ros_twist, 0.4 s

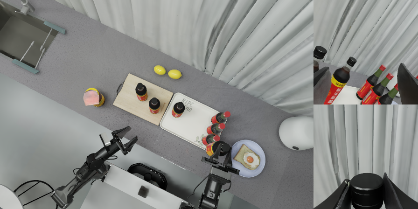R 358 -215 525, 100 9 4, 9 -100 1, 30. L 258 164 344, 89 -46 4, -41 -75 51, 73. Camera 228 19 1418, 19 9 -98, 43 -90 0

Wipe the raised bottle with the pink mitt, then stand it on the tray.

right_twist: {linear: {x: 0.025, y: 0.009, z: -0.037}, angular: {x: -0.02, y: 0.13, z: 0.01}}
right_gripper: {position: 0.000}
left_twist: {linear: {x: 0.042, y: 0.109, z: -0.073}, angular: {x: -0.45, y: -0.10, z: 0.53}}
left_gripper: {position: 0.072}
